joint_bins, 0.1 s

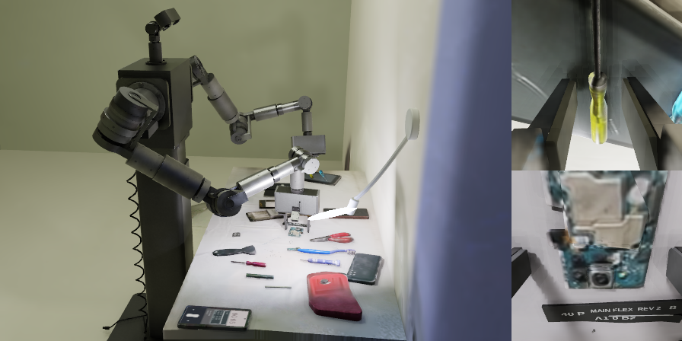R joints 146 -100 -120 -54 29 99 133, 487 -32 17, 3 19 -98, -99 16 1, 72. L joints -116 -63 95 -80 -49 99 -107, 526 539 30, 9 -37 -93, 98 22 0, 23. Camera 511 -1777 869, -9 93 -34, 100 10 0

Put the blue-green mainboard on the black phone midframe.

128 128 128 128 128 128 128 233 128 128 128 128 128 128 128 73
